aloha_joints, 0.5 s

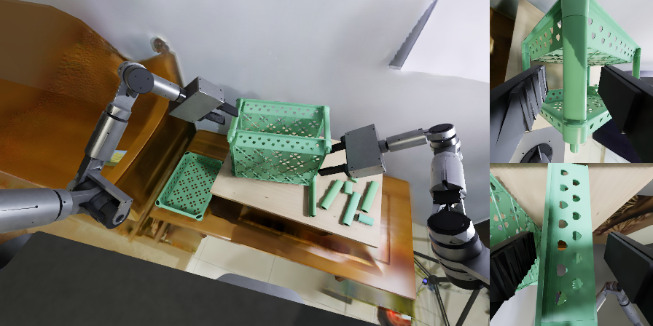R joints 151 -104 -14 -49 1 99 64, 586 -115 387, -6 79 -62, -100 -8 0, 68. L joints 47 96 -96 -93 -29 84 -43, 626 204 479, 40 -59 -70, 6 -75 66, 51. Base. Head 14 57. Camera 129 14 1003, 53 15 -83, 24 -97 -2
[0.818, 1.669, -1.668, -1.628, -0.513, 1.474, -0.750, 0.70, 2.631, -1.809, -0.241, -0.853, 0.016, 1.723, 1.117, 0.94, 0.000, 0.000, 0.000, 0.244, 0.993]

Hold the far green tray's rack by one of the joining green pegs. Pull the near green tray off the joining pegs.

[0.814, 1.655, -1.623, -1.588, -0.522, 1.424, -0.774, 0.65, 2.602, -1.789, -0.334, -0.790, 0.108, 1.676, 1.155, 0.92, 0.000, 0.000, 0.000, 0.244, 0.992]
